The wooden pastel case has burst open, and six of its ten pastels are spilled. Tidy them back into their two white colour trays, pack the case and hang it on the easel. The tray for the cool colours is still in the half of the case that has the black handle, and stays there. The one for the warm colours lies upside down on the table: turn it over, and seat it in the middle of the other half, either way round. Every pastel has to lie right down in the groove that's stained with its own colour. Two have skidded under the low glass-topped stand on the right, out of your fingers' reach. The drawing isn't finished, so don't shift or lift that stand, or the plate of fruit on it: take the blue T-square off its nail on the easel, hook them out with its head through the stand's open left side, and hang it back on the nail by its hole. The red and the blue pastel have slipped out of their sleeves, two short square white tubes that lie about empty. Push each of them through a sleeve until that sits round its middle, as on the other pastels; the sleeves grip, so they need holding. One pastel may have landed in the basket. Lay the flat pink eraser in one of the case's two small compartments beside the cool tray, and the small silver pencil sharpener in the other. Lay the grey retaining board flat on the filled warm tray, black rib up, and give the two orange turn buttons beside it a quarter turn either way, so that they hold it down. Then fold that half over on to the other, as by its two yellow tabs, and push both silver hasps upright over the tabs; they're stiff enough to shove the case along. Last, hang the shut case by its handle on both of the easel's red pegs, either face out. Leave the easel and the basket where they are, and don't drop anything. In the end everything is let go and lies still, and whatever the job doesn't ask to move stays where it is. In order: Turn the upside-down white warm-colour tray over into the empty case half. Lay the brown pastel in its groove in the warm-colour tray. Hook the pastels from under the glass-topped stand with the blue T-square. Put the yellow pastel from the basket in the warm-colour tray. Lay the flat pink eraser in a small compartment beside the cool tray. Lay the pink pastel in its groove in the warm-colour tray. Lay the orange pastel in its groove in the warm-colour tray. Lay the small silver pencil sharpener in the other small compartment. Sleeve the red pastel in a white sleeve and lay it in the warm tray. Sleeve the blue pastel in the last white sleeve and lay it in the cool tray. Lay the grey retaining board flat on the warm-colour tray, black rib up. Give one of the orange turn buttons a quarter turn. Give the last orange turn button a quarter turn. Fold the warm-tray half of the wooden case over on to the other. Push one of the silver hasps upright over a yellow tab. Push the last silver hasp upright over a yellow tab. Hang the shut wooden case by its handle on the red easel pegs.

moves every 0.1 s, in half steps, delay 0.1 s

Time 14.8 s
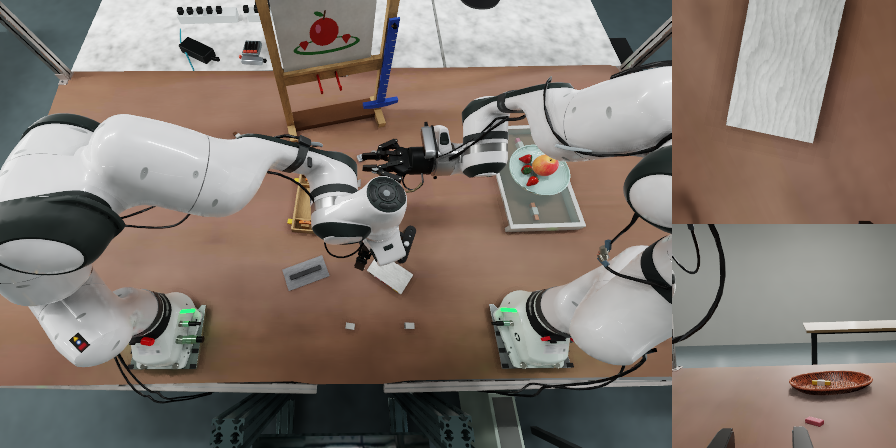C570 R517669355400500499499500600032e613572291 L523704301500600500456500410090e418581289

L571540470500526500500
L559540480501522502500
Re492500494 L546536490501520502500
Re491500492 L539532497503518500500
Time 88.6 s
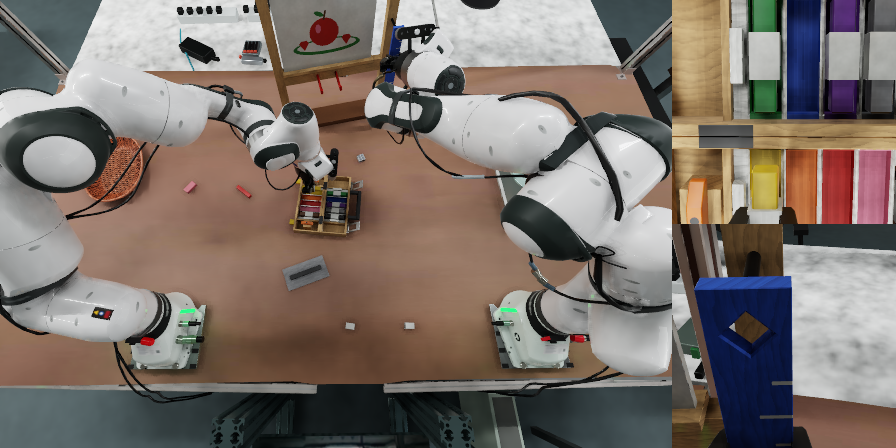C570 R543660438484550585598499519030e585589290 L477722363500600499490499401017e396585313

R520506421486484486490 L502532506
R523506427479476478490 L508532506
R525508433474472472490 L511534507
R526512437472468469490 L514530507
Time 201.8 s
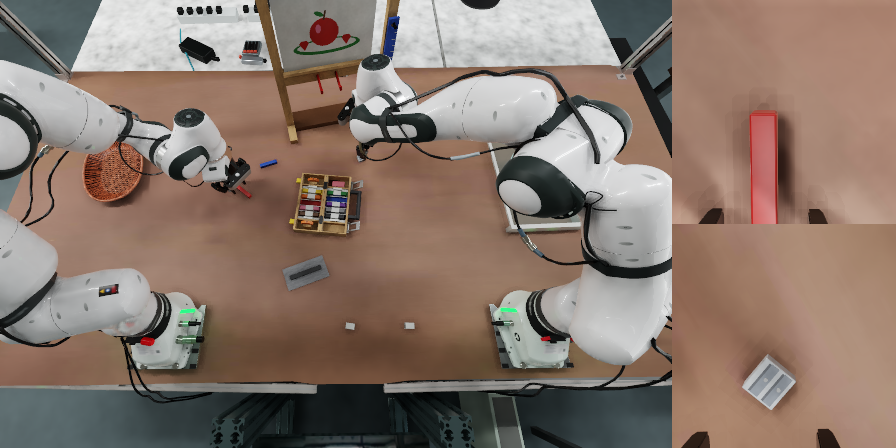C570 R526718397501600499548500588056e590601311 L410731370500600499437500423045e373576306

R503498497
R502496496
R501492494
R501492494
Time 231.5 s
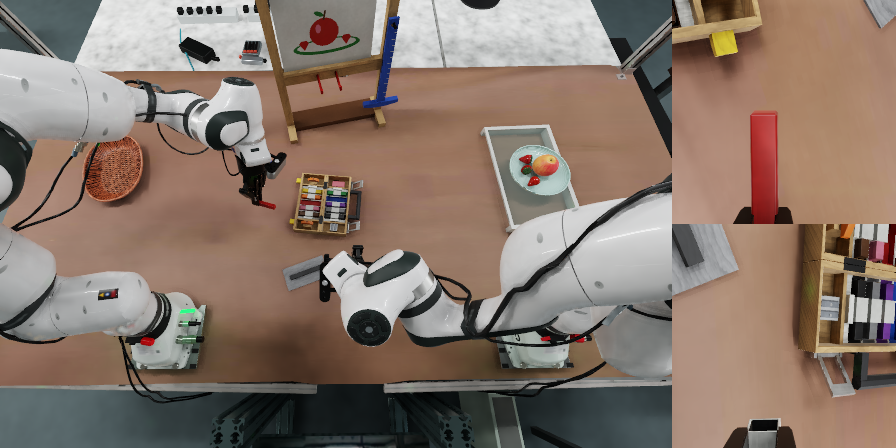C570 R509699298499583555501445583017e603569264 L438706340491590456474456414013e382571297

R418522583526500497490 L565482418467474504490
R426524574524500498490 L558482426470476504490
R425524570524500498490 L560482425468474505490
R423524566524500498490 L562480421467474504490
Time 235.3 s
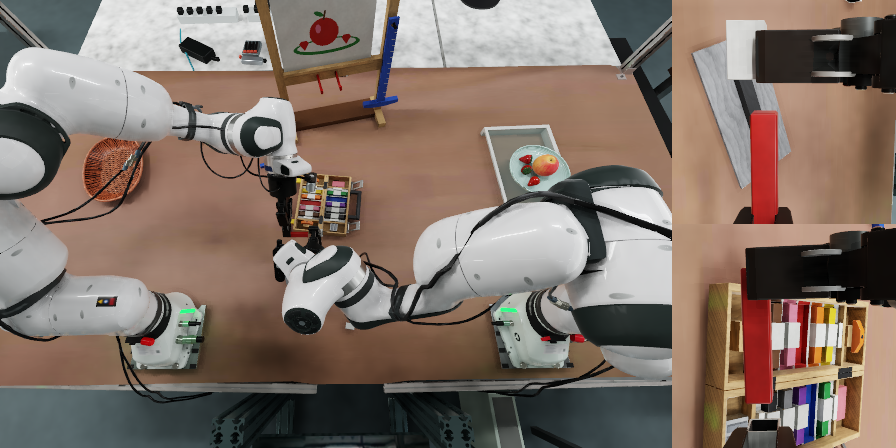C570 R485700315500571571500429571017e582584266 L463701314501570429500429430013e387577307

hold
hold
hold
hold
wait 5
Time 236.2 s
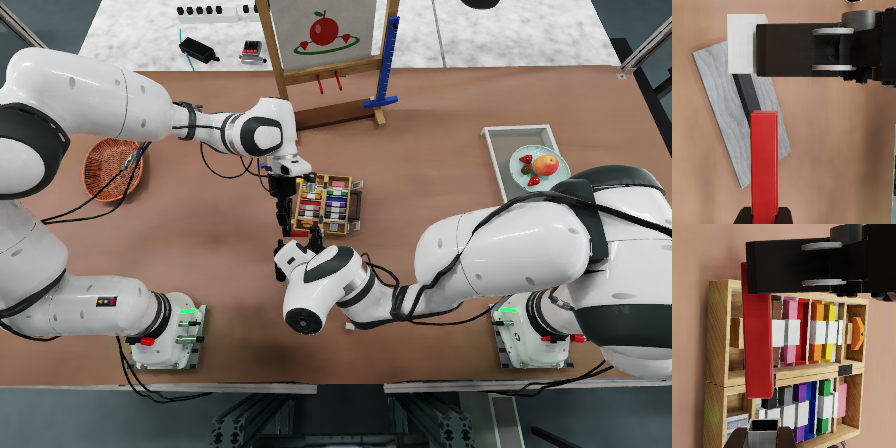C570 R485700315500571571500429571017e582583266 L462701314501571429500429429013e387577306

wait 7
R499498498
R499496496
R496492493
R497490490
R495490491
R494490492
R491492495
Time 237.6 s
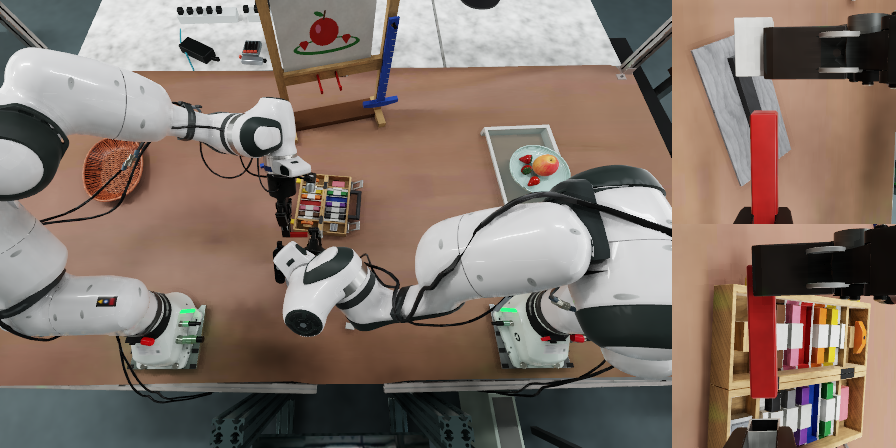C570 R484700314499571571500429571017e582583266 L462701314500571429500429429013e387577306

R489492496
R487492497
R486494499
R489496499
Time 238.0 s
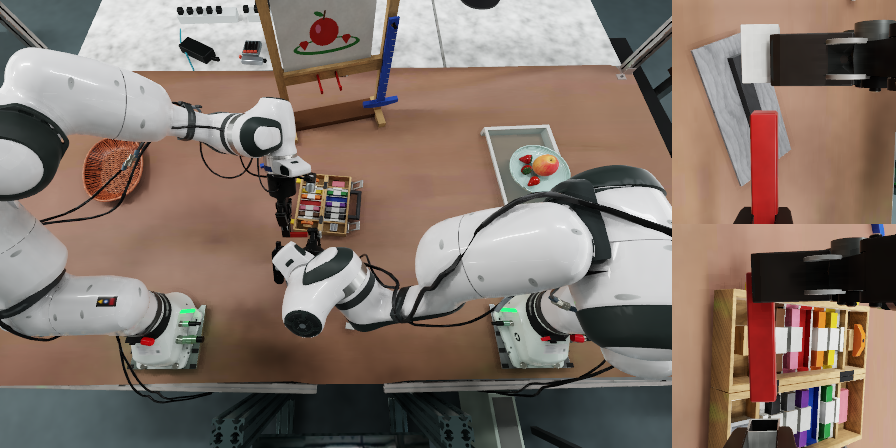C570 R483699314498571571500429571017e582583266 L462701314500571429500429429013e387577306

R490498498
R492500499
R493500498
R493500498
R493502498
R494502499
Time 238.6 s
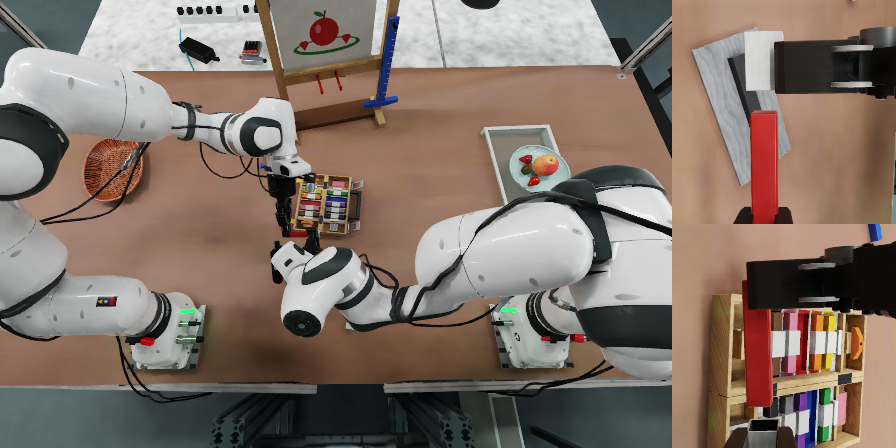C570 R482698314498571571501429571017e582583266 L462701314500571429500429429013e387577306

R496504498
R496508498
R497508497
R499506498
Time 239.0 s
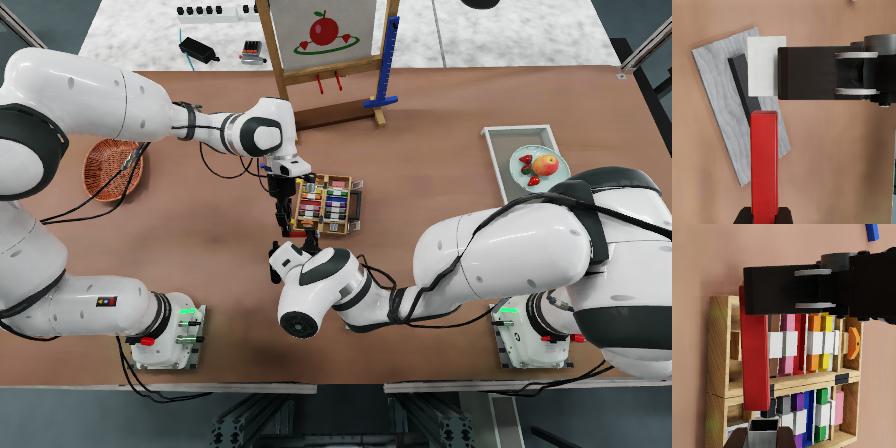C570 R482699314499570571500429571017e582584266 L462701314500571429500429429013e387577306

hold
hold
hold
hold
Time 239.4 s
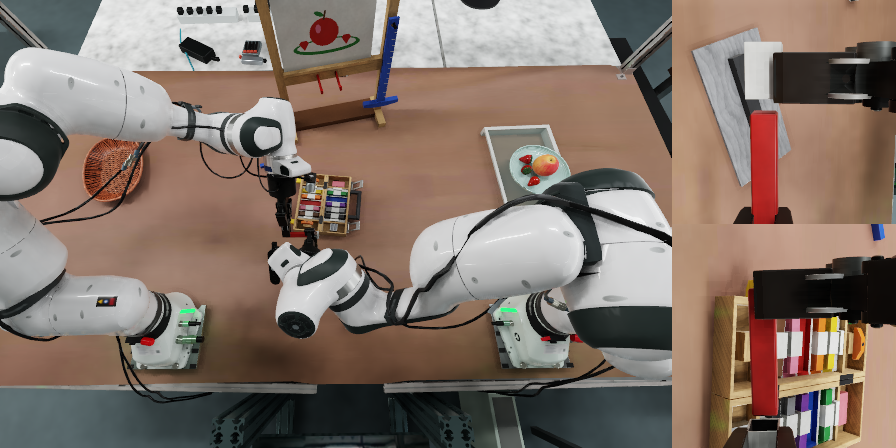C570 R481699314500571571500429571017e581585266 L462701314501571429500429429013e387577306

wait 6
R501496502
R500496503
R500496503
R501496502
R500496500
hold
hold
hold
hold
R497498500
R496498501
R493498501
R492500499
R490500500
R490502500
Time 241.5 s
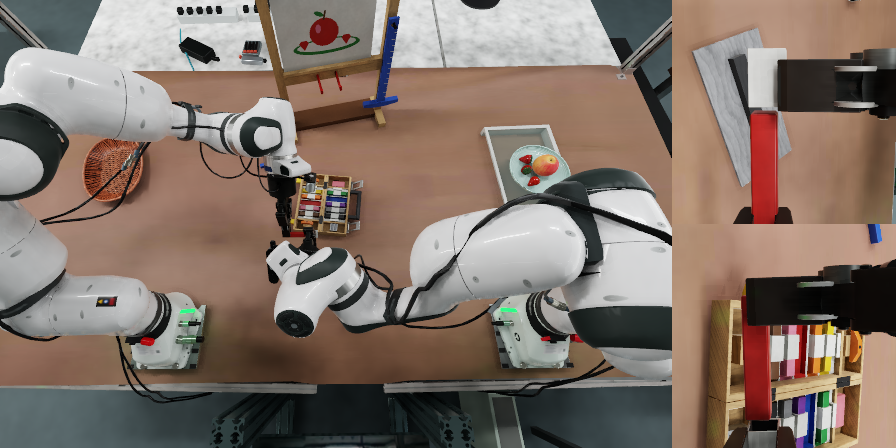C570 R480698314499571570500430571017e581584266 L462701314501571429500429429013e387577306

R489504499
R489506499
R487508500
R487510500
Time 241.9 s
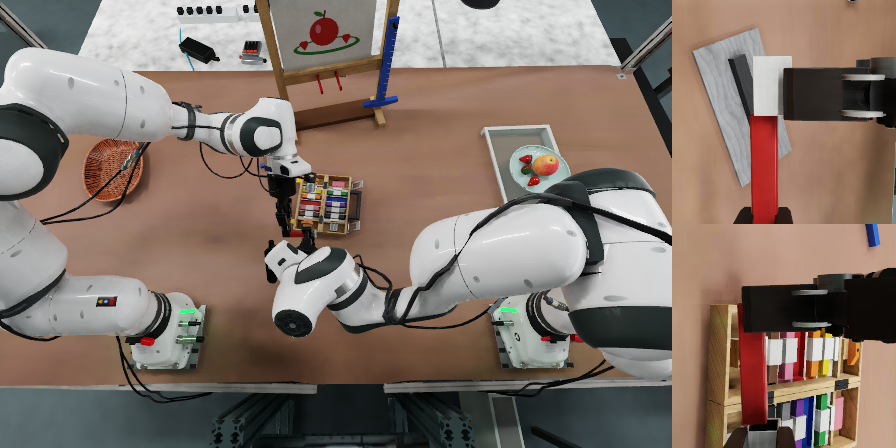C570 R480697314499571570500430571017e581585266 L462701314501571429500429429013e387577306

R487510500
R487510500
R487512500
R487512500
R487512500
R487510500
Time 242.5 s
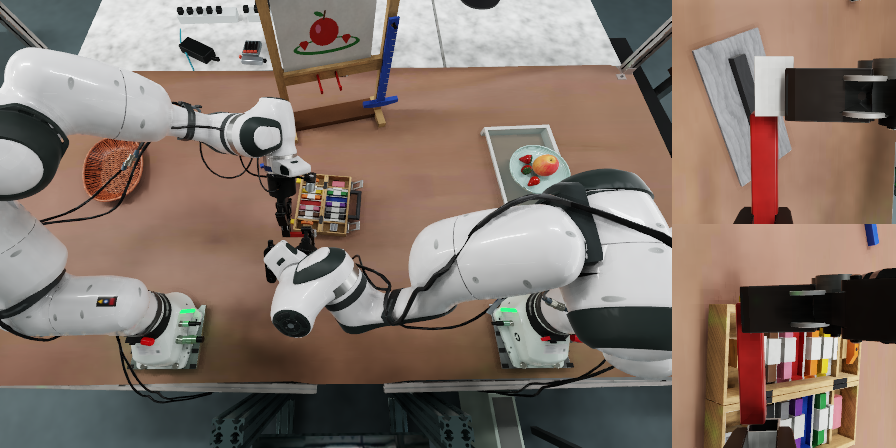C570 R480698314500571571500429571017e580585266 L462701314501571429501429429013e387577306

R489508499
R490504498
R492500499 L504498502
R493498498 L505498503
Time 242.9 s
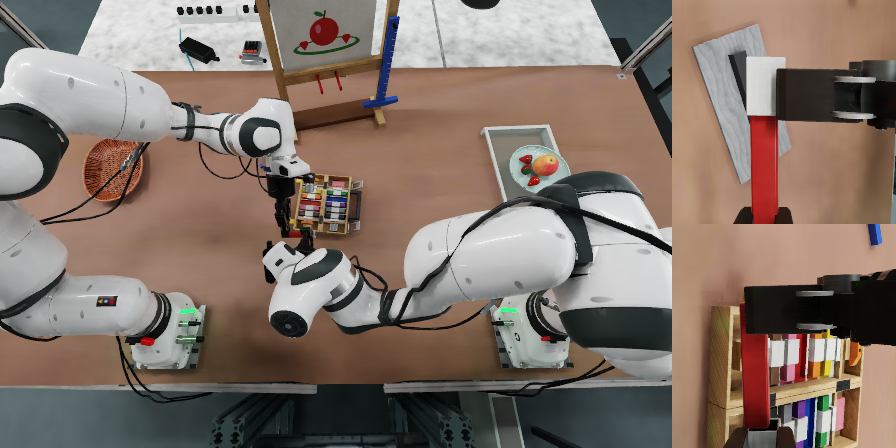C570 R479699314501571571500429571017e579586266 L462701314501571429501429429013e387577306

R493498498 L507498502
R493498498 L507498502
R493498498 L507498502
R493498498 L507498502
R493498498 L507498502
R493498498 L507498502
R493498498 L507498502
R493498498 L507498502
R499498498 L507498502
R504498499 L507498502
R507500499 L507498502
R512500498 L507498502
R512500498 L507498502
R512500498 L507498502
R512500498 L507498502
R512500498 L506498501
R512500498 L506498501
R512500498 L506498501
R512500498 L506498501
R512500498 L506498501
R512500498 L506498501
R512500498 L506498501
R512500498 L506498501
R512500498 L506498501
R512498498 L506498501
R514500499 L506498501
R517500499 L506498501
R520500499 L506500501
R523500499 L504500502
R523498499
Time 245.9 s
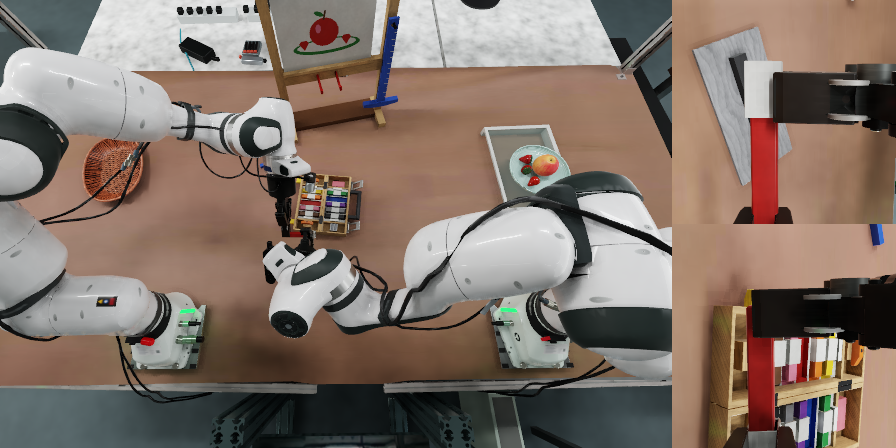C570 R479699314500571571500429571017e579586266 L463701314501571430499430429013e387577306

R524498501 L494502499
R527498501 L489502499
R527498501 L489502499
R527498501 L489502499
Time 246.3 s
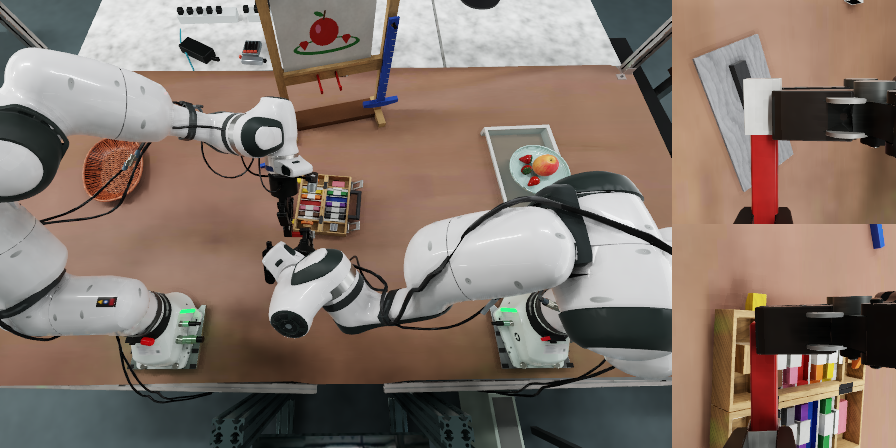C570 R479699313500571570500430571017e580586266 L464701314501572430499430428013e387577306

R527500501 L489502499
R525500502 L489504499
R520500502 L489504499
R511498501 L492504499
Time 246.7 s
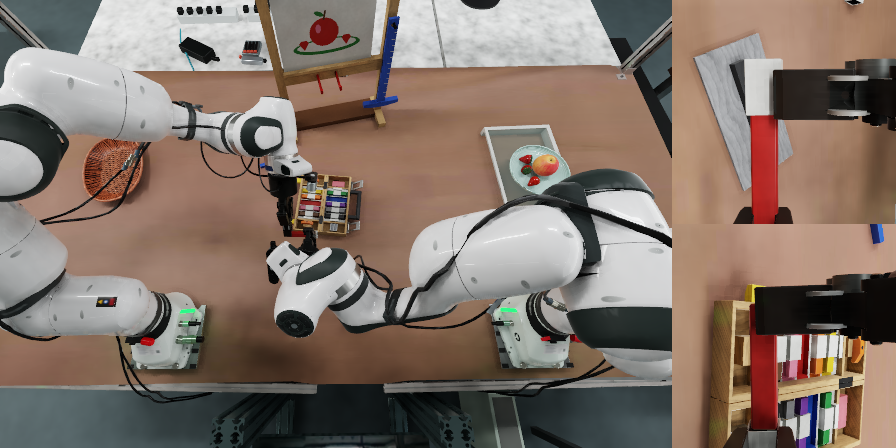C570 R482699313500571570500430571017e581584266 L463701315501571430500430429013e387577306

R500496503 L496502495
R495496504 L498504494
R493496504 L501504494
R494498502 L501504494
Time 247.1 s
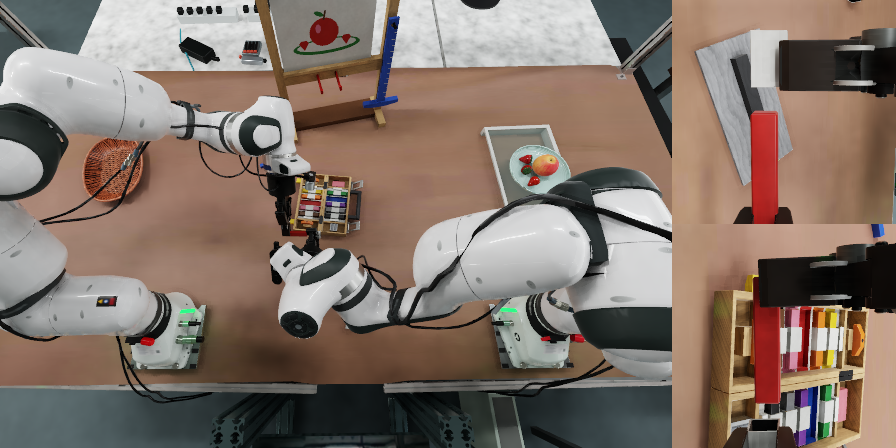C570 R483699313500571571500429571017e582584266 L462701315501571429500429429013e387577306

R494500502 L502502496
R494500502
R494500502
R494500502
R496500501
R496502501
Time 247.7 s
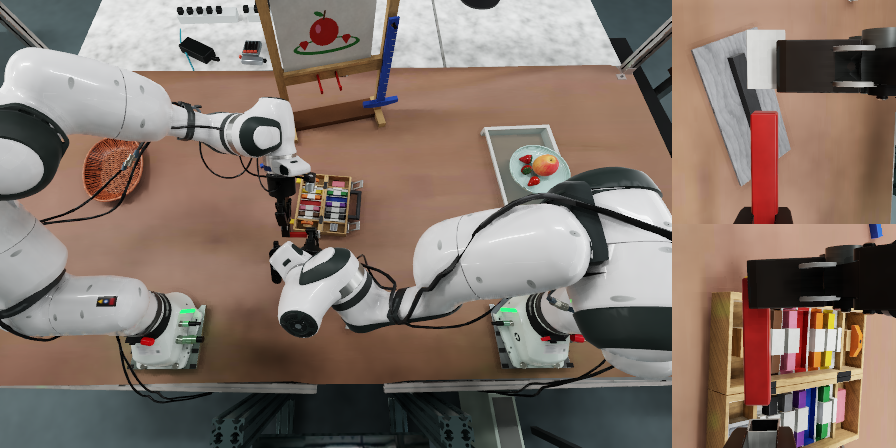C570 R482698314500571571500429571017e582584266 L462701314501570429500429430013e387577306

R497502500
R497504500
R499504498
R499504498
R497506497
R495508497
R495508497
R493508498
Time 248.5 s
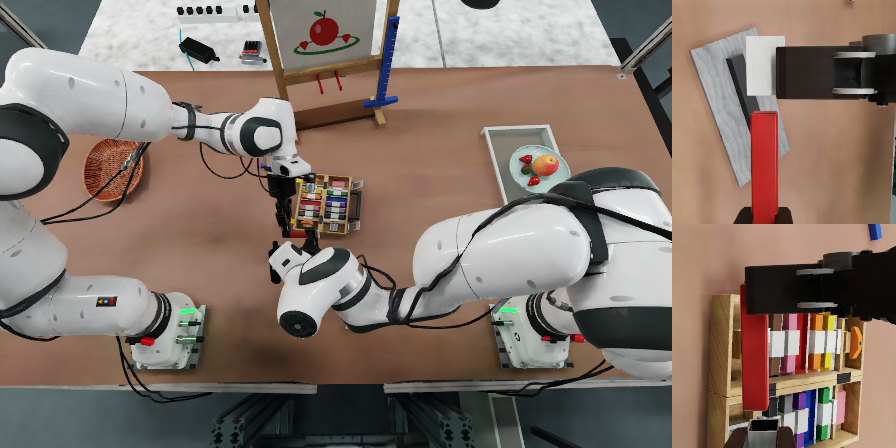C570 R482699313499571571500429571017e582584266 L462701314501570429500429430013e387577306

R492506499
R492504499
R494502499
R497502500
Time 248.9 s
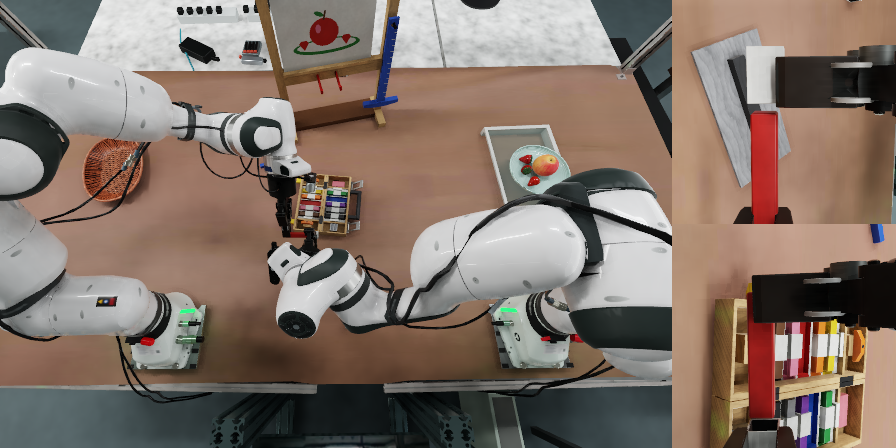C570 R481699313499571571500429571017e581584266 L462701314501571429500429429013e387577306

hold
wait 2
R498502501
R497502503
R496502501
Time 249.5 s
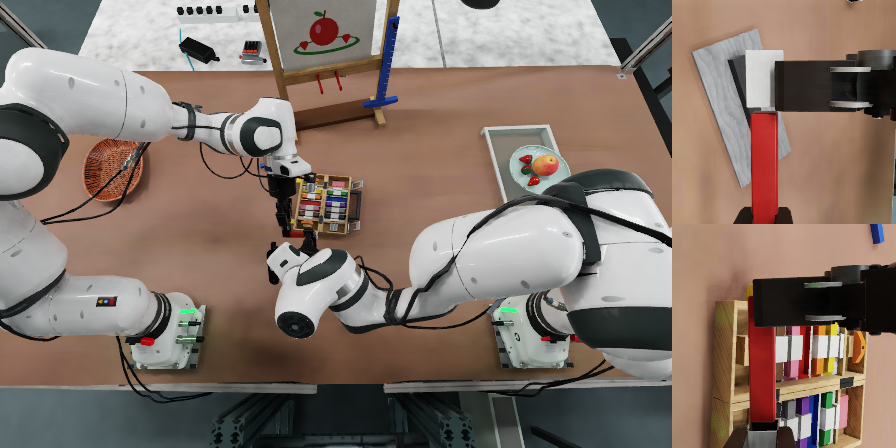C570 R481699313499571571500429571017e580585266 L462701314501571429500429429013e387577306

R494500502
R493500501
R493500501
R494500499
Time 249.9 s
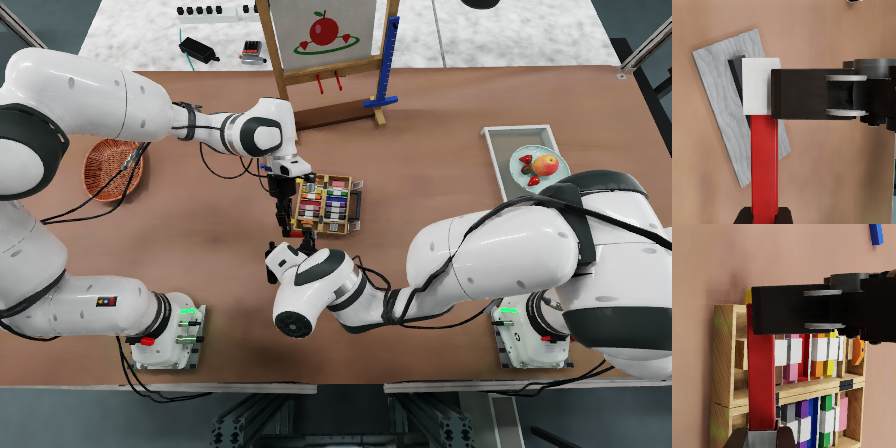C570 R480699314499571571501429571017e580586266 L462701314501571429500429429013e387577306

R493500498
R492500499
R489500499
R492500499
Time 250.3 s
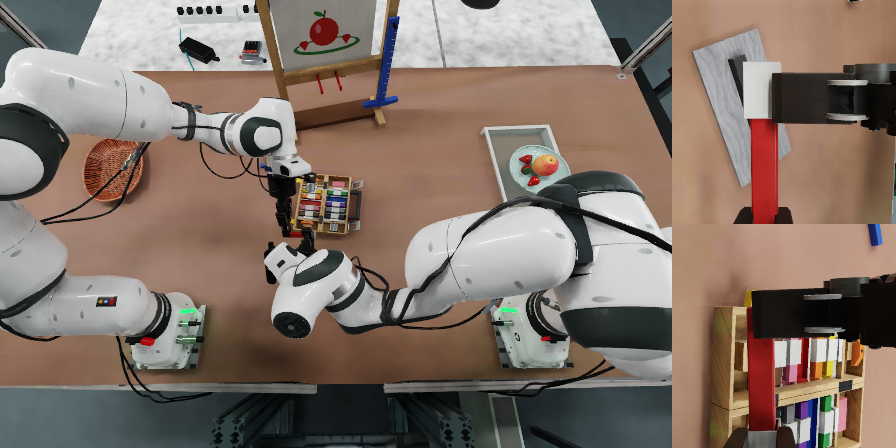C570 R479699314500570571501429570017e579586266 L462701314501571429500429429013e387577306

R494500499
hold
hold
hold
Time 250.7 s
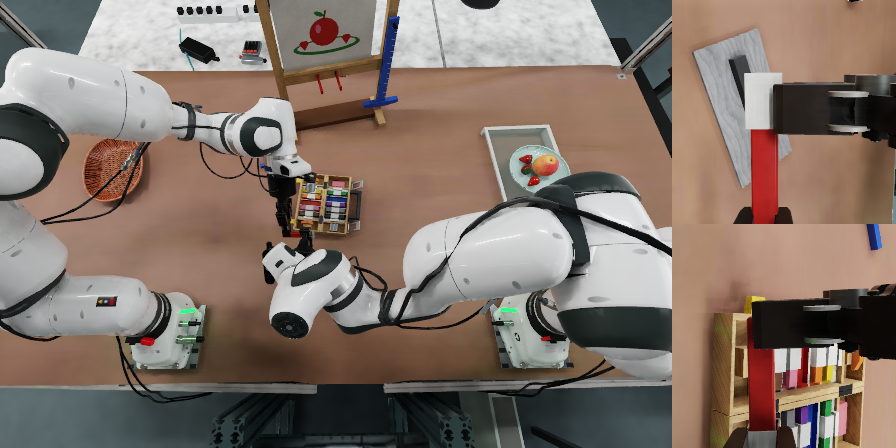C570 R478699314499570571501429570017e579586266 L462701314501571429500429429013e387577306

hold
R492500499
R482500500
R470500499
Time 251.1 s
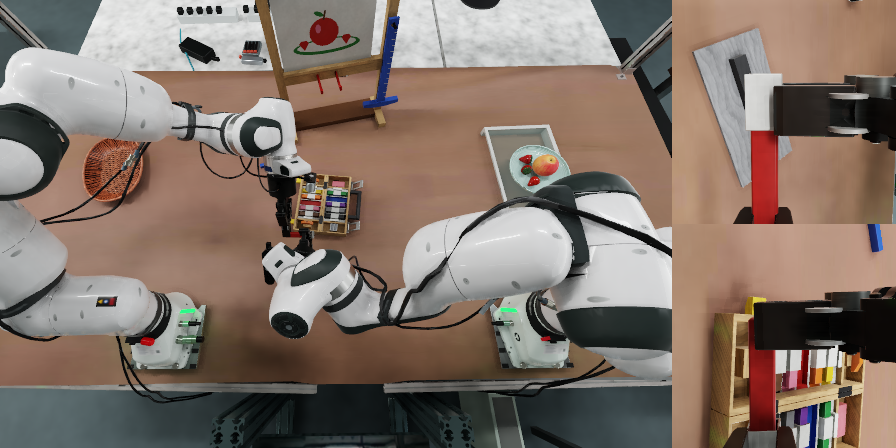C570 R477699314499570571500429570017e578587266 L462701314501571429500429429013e387577306

R466500500
R469500500
R472500500
R476500499
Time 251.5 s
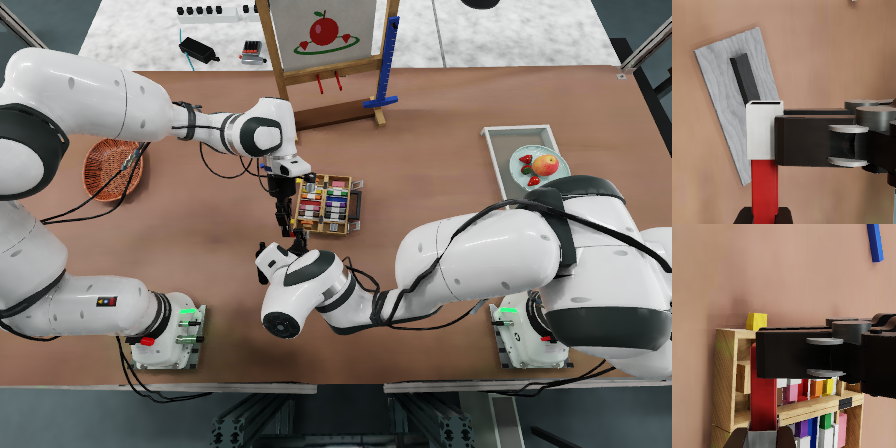C570 R473699314499570571500429570017e576589266 L462701314500571430500430429013e387577306

R479500499
R482500500
R482500500
R480500498
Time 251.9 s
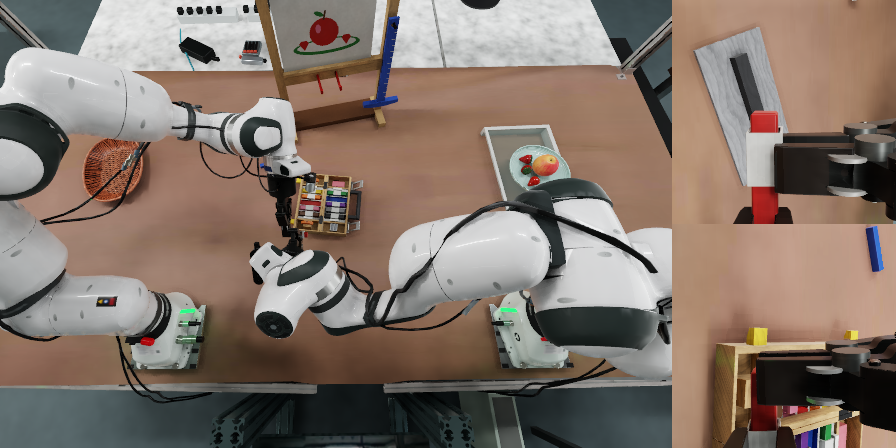C570 R470699314499571571500429571017e574591267 L462701314500571430500430429013e387577306

R486500499
R490500498
R496500498
hold
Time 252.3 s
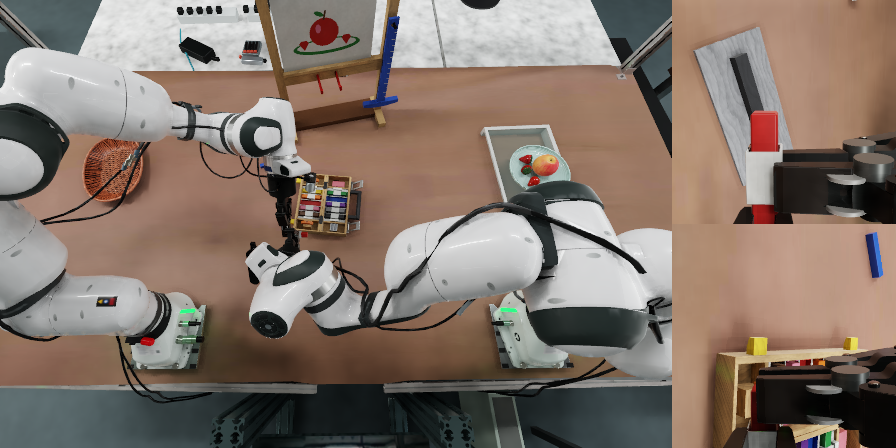C570 R469699314499571571500429571017e573593267 L462701314500571430500430429013e387577306

hold
hold
hold
hold
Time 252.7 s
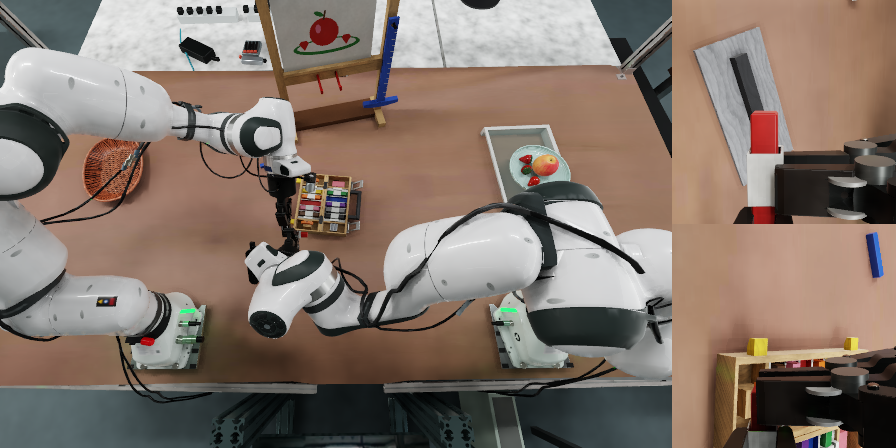C570 R469699314500571571500429571017e573593267 L462701314500571430500430429013e387577306

hold
hold
hold
hold
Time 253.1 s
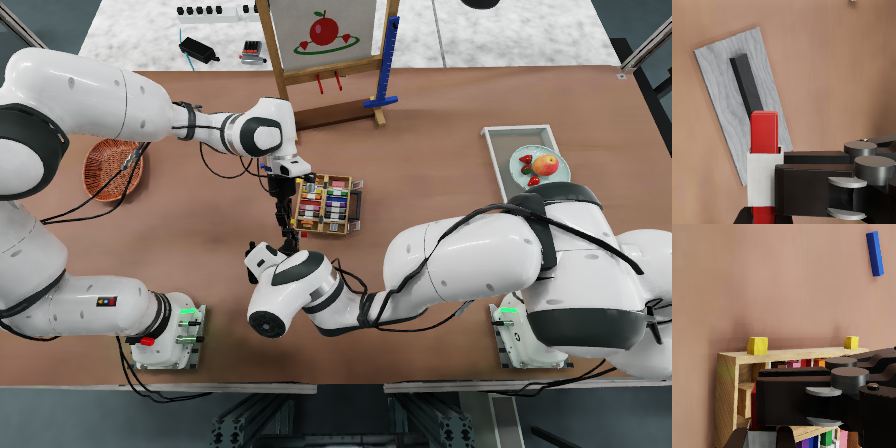C570 R469699314500571571500429571017e573593266 L462701314500571430500430429013e387577306

hold
hold
hold
L500500500499500498514
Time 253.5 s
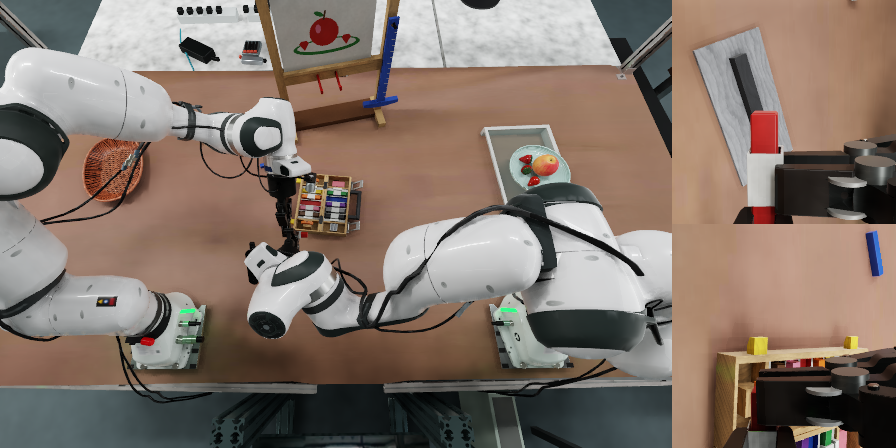C570 R469699314500571571500429571017e573593266 L462701314500571430500430429013e387577306

L500500500499500498514
L500500500499500498514
L500500500499500498505
hold
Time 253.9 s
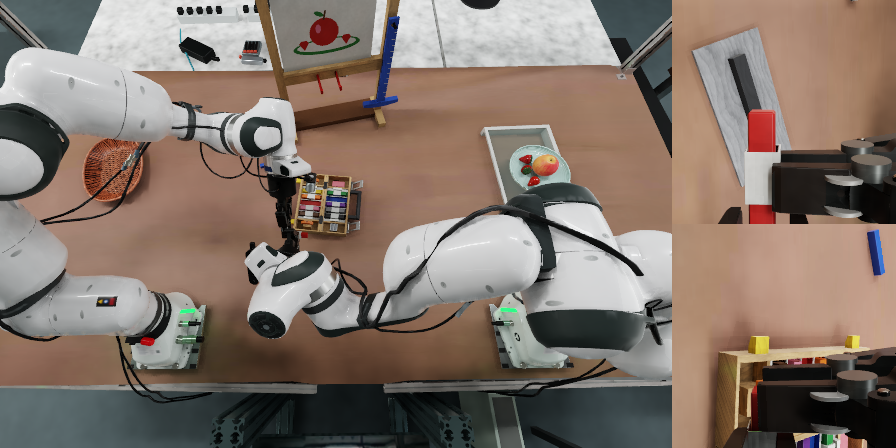C570 R469700313500571571500429571017e573593266 L462701314501571429500429429027e387577306

hold
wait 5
L484500503
L470500501
L454502507500500500520
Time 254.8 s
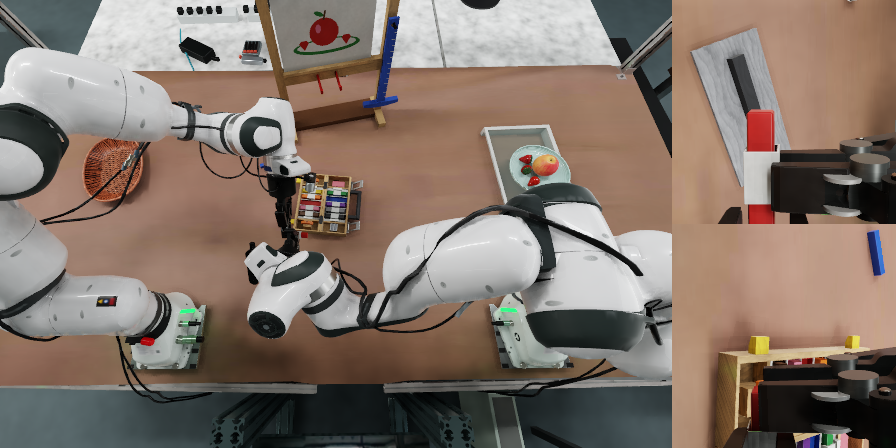C570 R469700313500571571500429571017e573593266 L461701315501570429499429430027e386577306

L441502513501498502520
L447504539507498502519
L460506564511496504505
L472506567512498505500
